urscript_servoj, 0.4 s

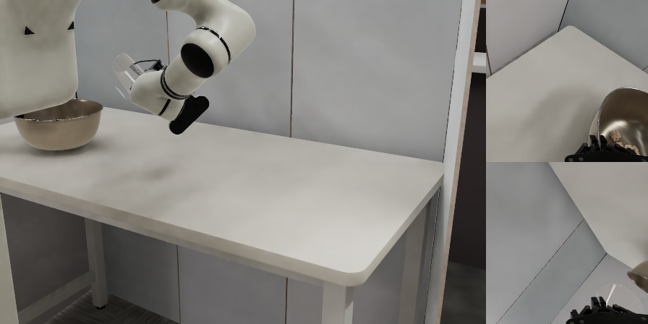R joints 21 105 -156 -77 -112 35 288, 391 43 204, 71 71 -4, -55 51 -67, 2. L joints 13 -67 133 111 9 -33 -109, 303 389 88, 66 6 -75, 44 -84 32, 7. Camera -605 -820 441, 81 49 -32, 52 -85 0
servoj([0.3711, 1.8393, -2.7302, -1.3520, -1.9498, 0.6106, 5.0240]) # right
rq_move(245) # right
servoj([0.2304, -1.1733, 2.3195, 1.9394, 0.1582, -0.5784, -1.8946]) # left
rq_move(226) # left

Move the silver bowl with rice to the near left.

rq_move(255) # right
servoj([0.2360, -1.2027, 2.3197, 1.8868, 0.1810, -0.5404, -1.8960]) # left
rq_move(255) # left
